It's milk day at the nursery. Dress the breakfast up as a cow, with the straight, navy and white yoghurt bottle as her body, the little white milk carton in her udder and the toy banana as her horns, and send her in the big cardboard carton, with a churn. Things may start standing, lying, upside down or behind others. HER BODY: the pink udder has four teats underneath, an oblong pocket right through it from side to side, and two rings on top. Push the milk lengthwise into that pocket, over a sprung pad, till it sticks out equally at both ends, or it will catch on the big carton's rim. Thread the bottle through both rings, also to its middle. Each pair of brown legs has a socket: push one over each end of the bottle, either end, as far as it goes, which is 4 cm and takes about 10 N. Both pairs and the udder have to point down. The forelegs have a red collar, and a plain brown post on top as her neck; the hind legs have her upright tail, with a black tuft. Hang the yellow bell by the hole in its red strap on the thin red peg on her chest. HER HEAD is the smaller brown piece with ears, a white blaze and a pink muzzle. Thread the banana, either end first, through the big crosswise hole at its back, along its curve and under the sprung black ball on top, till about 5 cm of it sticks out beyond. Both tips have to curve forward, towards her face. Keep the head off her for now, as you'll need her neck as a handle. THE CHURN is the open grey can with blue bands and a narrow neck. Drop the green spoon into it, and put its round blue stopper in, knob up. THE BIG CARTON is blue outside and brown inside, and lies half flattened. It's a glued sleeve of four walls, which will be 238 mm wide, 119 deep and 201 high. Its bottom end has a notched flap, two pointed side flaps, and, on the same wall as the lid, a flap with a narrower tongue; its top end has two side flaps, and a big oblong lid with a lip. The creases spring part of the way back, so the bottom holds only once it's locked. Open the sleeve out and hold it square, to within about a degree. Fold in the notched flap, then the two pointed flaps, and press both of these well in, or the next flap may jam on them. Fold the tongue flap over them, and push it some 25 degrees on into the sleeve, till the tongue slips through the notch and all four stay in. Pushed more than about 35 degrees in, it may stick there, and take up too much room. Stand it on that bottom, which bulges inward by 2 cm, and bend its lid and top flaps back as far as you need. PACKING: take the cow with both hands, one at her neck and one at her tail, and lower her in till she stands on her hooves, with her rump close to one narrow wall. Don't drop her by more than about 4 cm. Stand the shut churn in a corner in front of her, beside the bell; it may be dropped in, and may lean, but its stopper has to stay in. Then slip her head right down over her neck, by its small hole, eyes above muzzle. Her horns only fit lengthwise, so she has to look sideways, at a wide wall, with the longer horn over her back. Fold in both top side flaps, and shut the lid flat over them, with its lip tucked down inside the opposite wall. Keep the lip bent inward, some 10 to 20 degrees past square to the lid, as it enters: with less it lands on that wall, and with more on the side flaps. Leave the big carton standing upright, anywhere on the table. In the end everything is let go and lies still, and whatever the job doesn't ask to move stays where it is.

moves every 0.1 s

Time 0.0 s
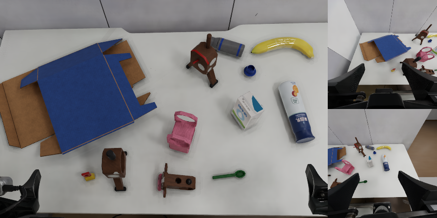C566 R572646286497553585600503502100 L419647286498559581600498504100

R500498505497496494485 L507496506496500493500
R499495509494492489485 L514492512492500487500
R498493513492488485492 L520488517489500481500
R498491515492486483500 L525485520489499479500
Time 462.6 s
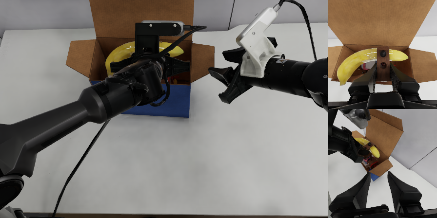C566 R521646342438556555566498575043 L486655354497576565600501503030

R501502499 L501508500
R502502499 L501507500
R502502500 L501506500
R502502499 L501506501
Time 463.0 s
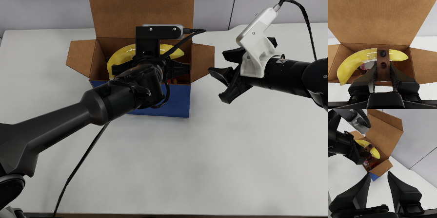C566 R521646342438556555566498575043 L486657354498575566600500503030

R501502499 L500504502499500499490
R501502499 L500503503
R502502499 L499503504498499500490
R502502500 L499504505497499500490
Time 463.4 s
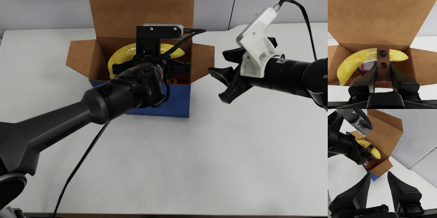C566 R521646342438556555566498575043 L487658355498575566600501502030

R502502500 L499503505497499499490
R502502499 L499502504497498499490
R502502499 L499500504496498499490
R501502499 L500500504495498498490
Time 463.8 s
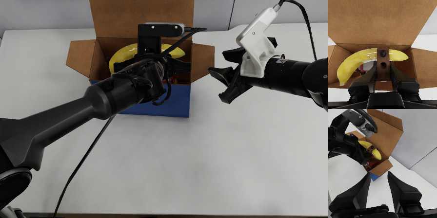C566 R521646342438556555566498575043 L487660356498578563600501502030

R501502499 L499500503493498499490
R502502499 L499501502491499499490
R502502500 L499501501490499499490
R502502500 L498501500490499499490
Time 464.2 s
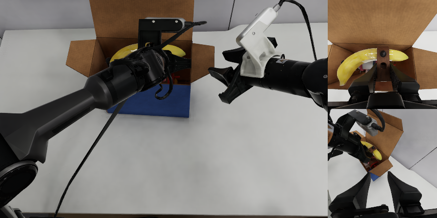C566 R521646342438556555566498575043 L487660357499582557600501501030

R501502499 L498501499493498499490
R501502499 L498500499495498499490
R502502499 L498499499497498499490
R502502500 L498499499
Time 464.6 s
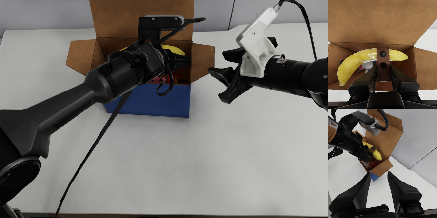C566 R521646342438556555566498575043 L487661357499585552600501501030

R502502500 L498498499
R501502499 L498498499
R501502499 L498498499
R502502499 L498498499
R502502500 L498498499
R502502500 L498499499
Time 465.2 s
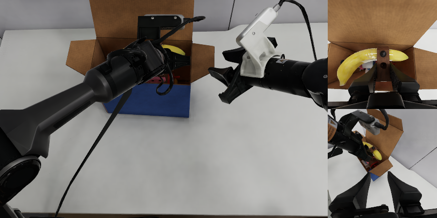C566 R521646342438556555566498575043 L487661357499585552600500502030

R502502499
R501502499
R501502499
R502502499 L499503499497499501490
R502502500 L499505499495499501490
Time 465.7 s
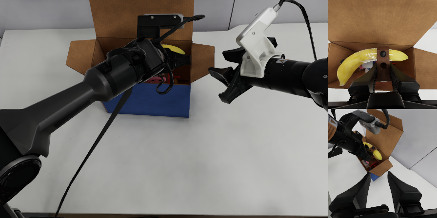C566 R521646342438556555566498575043 L487661357499586551600500503030

R502502499 L500508500494500500490
R501502499 L500510499494500500490
R501502499 L499513498496500500490
R501502499 L500515498
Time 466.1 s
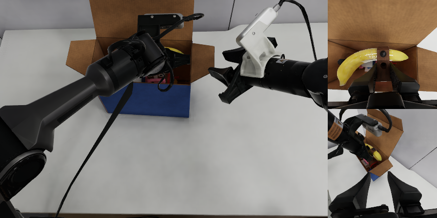C566 R521646342438556555566498575043 L487663357498589546600500503030

R502502500 L500515499
R502502500 L500516499
R502502499 L501514499
R501502499 L501513500
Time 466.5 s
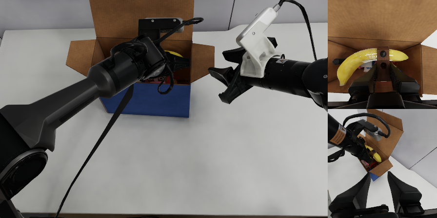C566 R521646342438556555566498575043 L487666356498589545600500503030

R501502499 L501512500
R501502499 L501513500
R501502499 L500513500
R501502499 L501510500
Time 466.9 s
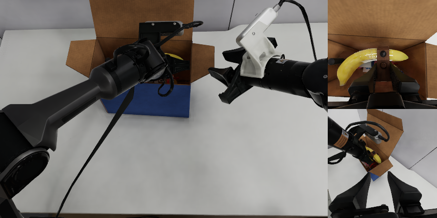C566 R521646342438556555566498575043 L487669356498589545600500504030

R501502499 L501507501
R501502500 L500505501
R501501500 L500504501
L500504501
L500504501
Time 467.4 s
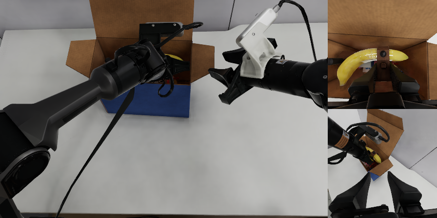C566 R521646342438557555566499575043 L487670356498589545600500504030

L501504500
L501503500
L500501500
hold
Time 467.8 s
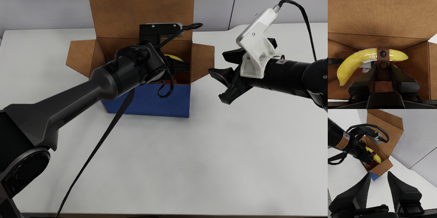C566 R521646342438557555566499575043 L487670356498589545600500504030

R501500500499500501460 L501502500500501500514
R501500500499500500460 L501502500500500500509
R500500499500500500472 L500502500500500501507
R498500498500499501491
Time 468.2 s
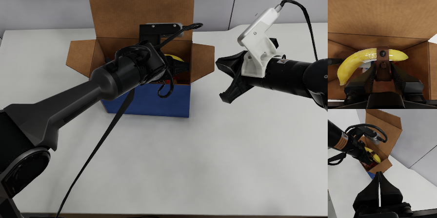C566 R521646342439557555567500575000 L487670356498589545600500503039

R498500499 L500496498
R498500499 L500489495
L500483493
L501478492
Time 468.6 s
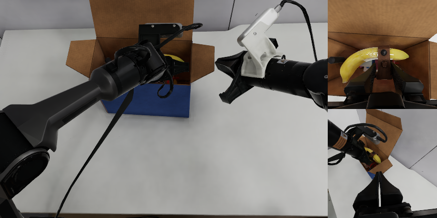C566 R521646342438556555566500575000 L486670356497590544600501504039

L502471489
L502467487
L502465485
L502468485
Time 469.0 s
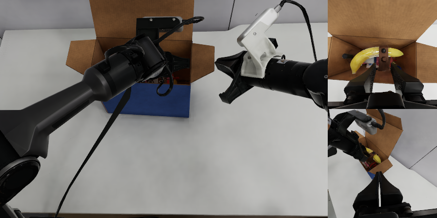C566 R521646342438556555566499575000 L486660353497589546600502504039

L502472486
L502481489
L502484491
L502485491
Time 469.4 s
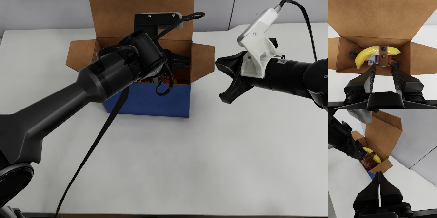C566 R521646342438556555566499575000 L486655350496589545600502504039

L502484491
L502484492
L502485493
L502486493
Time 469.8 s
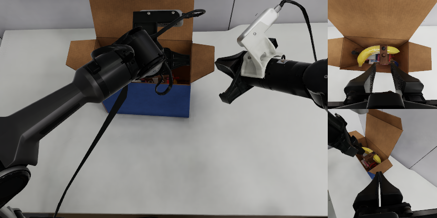C566 R521646342438556555566499575000 L486651349496589545600502504039

L502487492
L503488493
L503491494
L503493495
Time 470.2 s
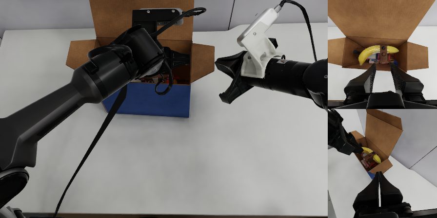C566 R521646342438556555566499575000 L486649348496589545600502504039

L502494496
L502494496
L502494496
L502494496
L502494496
L503494496
L503495496
L502496497
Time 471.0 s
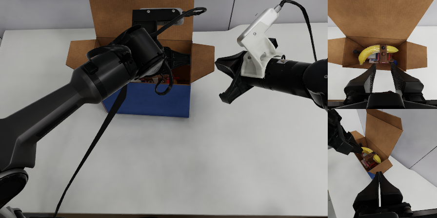C566 R521646342438556555566499575000 L486649348497589545600502504039

L502496498
L502497498
L501497498
L501497498
L501497498
L501497498
L501497498
L501497498
L501497498
L501498498
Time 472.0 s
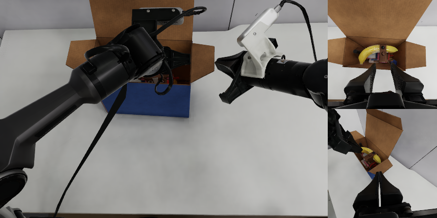C566 R521646342438556555566499575000 L486648347497589545600501504039

hold
hold
hold
hold
R505507499497502497500 L486505503500502502461
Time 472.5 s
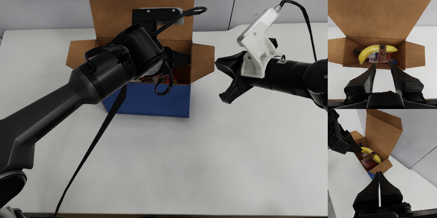C566 R521646342438556555566499575000 L486648347497589545600501503032

R510514498494503495500 L472509506500504505461
R514519498492504494500 L463512508500505507476
R512520499493502494500 L458513511501506506500
R508520500495501495500 L458512512501506505500
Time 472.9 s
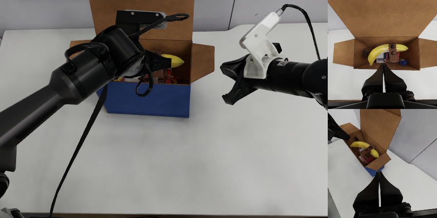C566 R524651342443563553569502572000 L475650348494589545600508498000

R506519501496500495500 L460511512501506504500
R503517503497499495500 L460508512500506499500
R500516505498498496500 L460506512500506494500
R499514506499497497500 L462504512500506491500
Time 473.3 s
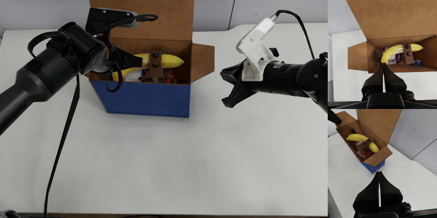C566 R525658342445568548568503573000 L461652352498590544599507492000

R496513509500495497500 L463501512499505487500
R493512512501495497500 L463498512498505483500
R494507510502496498500 L474499509499504487500
R492508510502495498500 L476498509499503486500
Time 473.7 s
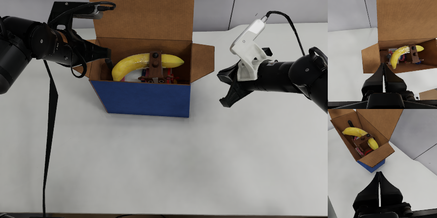C566 R524663344445571545564501577000 L449651355514590541599490487000

R491509513502495499500 L474498509499503485500
R492506511502496499500 L469497510498503484500
R495501507502498500500 L469498508498503484500
R497497504 L472501507497503485500
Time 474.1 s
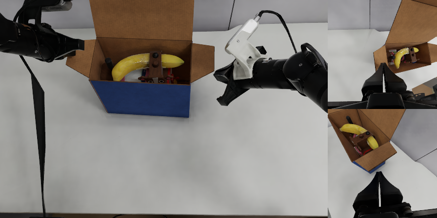C566 R523666346444571543562501579000 L441649357529587540596475485000

R498495503 L474504507496503485500
R498496503 L480511504495501487500
R498496503 L485517502494499488500
R498496503 L492523499494496490500
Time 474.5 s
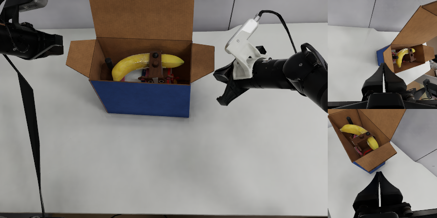C566 R522666346444571543562501579000 L433650359541584536591461486000

R498496503 L498528496493495492500
R498496503 L502531494492495494500
R498496503 L502532496493494496500
R499497502 L502531496494493497500
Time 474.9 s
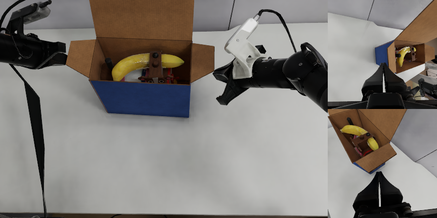C566 R522666346444570543561501579000 L434659357546583531588454493000

R499498502 L503531496494492497500
R496492502 L506516498496494498500
R493486502 L508502500497496499500
R488477503 L513485501498497499500
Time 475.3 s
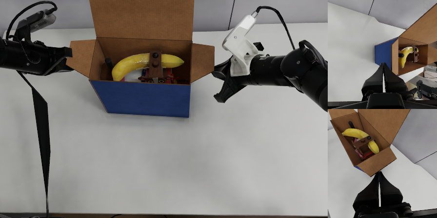C566 R520663348443570544562500579000 L436662356546583530588452499000

R485471502 L517474502
R479470501 L522470501
R476471500 L525473500
R472479501 L528482500
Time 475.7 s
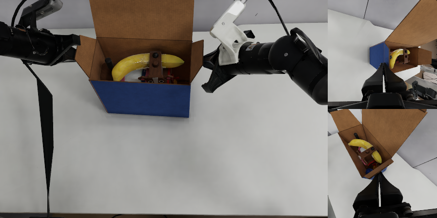C566 R513654349444570544562500579000 L444653357546583531588452499000

R470486502 L529489500
R470499502 L529500500
R471506503 L529506500
R476512504 L525513503
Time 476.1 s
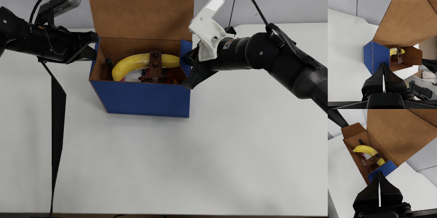C566 R504653350444571543561500579000 L452652356546584529588452499000

R479515504 L521519503
R484518504 L516527502
R486520504 L514532501
R495504500 L505515499
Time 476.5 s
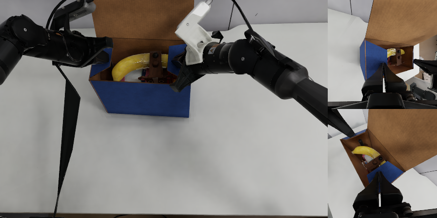C566 R498658351444570544561500579000 L459656356546583531588453498000

R503489495 L498496497
R509478492 L493482495
R512469490 L490472493
R509474493 L491479496
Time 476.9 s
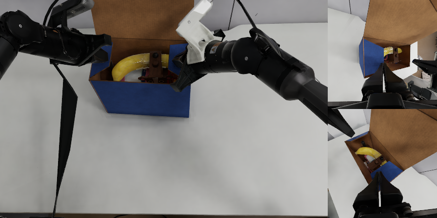C566 R498654349444571543561500579000 L459652354546584530588452499000

R507484497 L493490498
R505493499 L495499501
R504496499 L495502501
R504496500 L495502502
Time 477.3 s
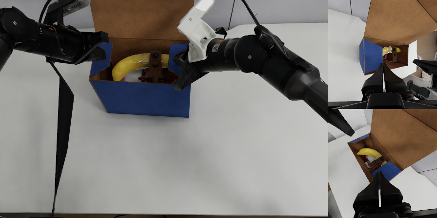C566 R499651348444571543561500579000 L458649354546584530588452499000

R504496500 L495502502
R504496500 L495502502
R504496500 L496502502
R504496500 L496502502
R503497500 L496501501
R502498500 L497501501
L497501501
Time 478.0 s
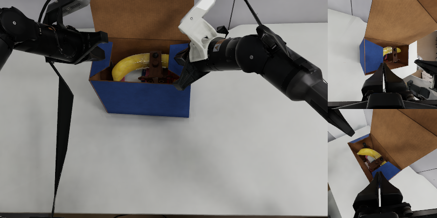C566 R500650348444571544561499579000 L458649354546584530588452499000

L497501501
L497501501
L497501501
L498501501
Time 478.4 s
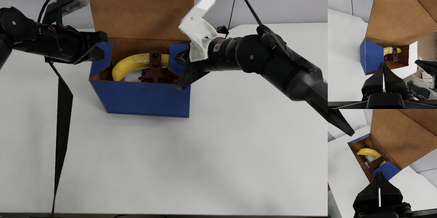C566 R500650348444571544561499579000 L458649354546584530588452500000

hold
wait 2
R509494511503499501500 L502498502504503501530
R517487522505497502500 L504495504507507504530
R521483528506496503500 L505492505509510505520
